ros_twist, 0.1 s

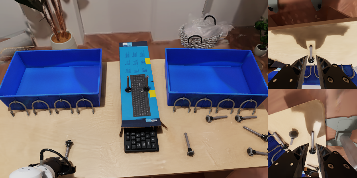R 389 -499 38, 27 37 -89, -96 15 -23, 23. L 367 251 35, 62 -4 -78, 5 100 -1, 22. Camera 81 -5 796, 62 0 -78, 0 -100 0

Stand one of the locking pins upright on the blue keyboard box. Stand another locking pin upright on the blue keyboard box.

right_twist: {linear: {x: 0.004, y: 0.001, z: -0.031}, angular: {x: 0.00, y: 0.00, z: 0.00}}
right_gripper: {position: 0.023}
left_twist: {linear: {x: 0.015, y: 0.001, z: -0.032}, angular: {x: 0.00, y: 0.00, z: 0.00}}
left_gripper: {position: 0.023}
